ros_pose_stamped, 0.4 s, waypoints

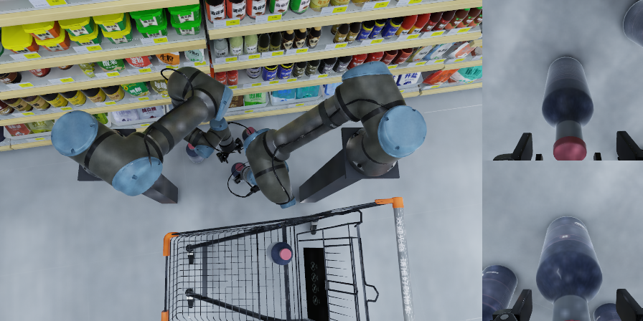R 94 -24 -1309, 23 18 -96, -62 79 0, 79. L 168 27 -1258, -26 -20 -95, 61 -79 0, 79. Camera -261 6 474, 23 -1 -97, -1 -100 1
right_pose: {position: {x: 0.0938, y: -0.0240, z: -1.3087}, orientation: {x: -0.323, y: 0.935, z: 0.049, w: 0.140}}
right_gripper: {position: 0.0786}
left_pose: {position: {x: 0.1677, y: 0.0274, z: -1.2576}, orientation: {x: 0.933, y: 0.319, z: -0.156, w: 0.054}}
left_gripper: {position: 0.0787}

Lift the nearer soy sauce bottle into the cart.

right_pose: {position: {x: 0.0769, y: -0.0387, z: -1.3639}, orientation: {x: -0.322, y: 0.932, z: 0.052, w: 0.157}}
right_gripper: {position: 0.0788}
left_pose: {position: {x: 0.1621, y: 0.0278, z: -1.3630}, orientation: {x: 0.933, y: 0.320, z: -0.157, w: 0.053}}
left_gripper: {position: 0.0782}
